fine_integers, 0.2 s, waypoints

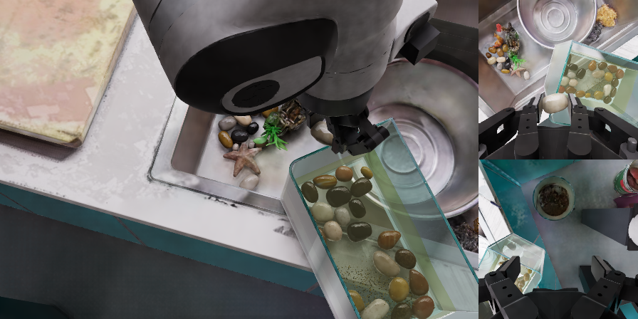R 333 -306 500, -1 -1 -100, -100 0 1, 85. L 531 -27 435, 1 -12 -99, -24 -96 12, 32. Camera 297 -77 1031, 24 17 -96, 59 -81 0
33285,-30593,50044,22136,-22091,84,8495,53101,-2743,43520,29968,-3672,447,3170

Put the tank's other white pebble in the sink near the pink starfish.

33286,-30593,50045,22136,-22091,84,8497,53213,2875,40817,29704,-1387,115,7
